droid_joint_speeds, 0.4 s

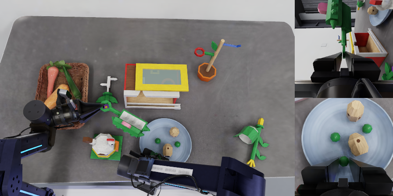R joints 72 104 60 -50 31 -81, 173 -57 20, 45 -22 -87, -43 -90 1, 22. L joints 2 92 26 69 76 -90, 302 140 173, 28 -96 -1, 0 1 -100, 6. Camera 11 10 865, 43 -3 -90, 0 -100 4

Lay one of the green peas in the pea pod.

[0.00, 0.01, 0.02, -0.01, -0.01, 0.00, 0.82, 0.00, 0.00, 0.00, 0.00, 0.00, 0.00, 1.00]
